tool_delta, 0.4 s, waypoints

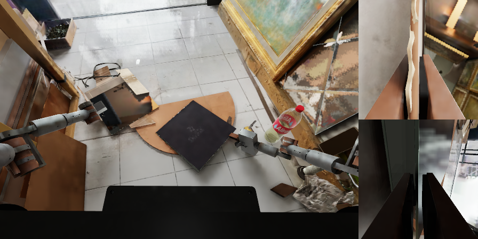R 305 913 449, -66 46 60, -33 -89 31, 6. L -527 880 586, -30 87 40, 78 -3 63, 2. Base. Camera 962, -1 85 53, 100 1 0

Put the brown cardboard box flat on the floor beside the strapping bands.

R501499501501500500494 L500500500500500500498 B500500500
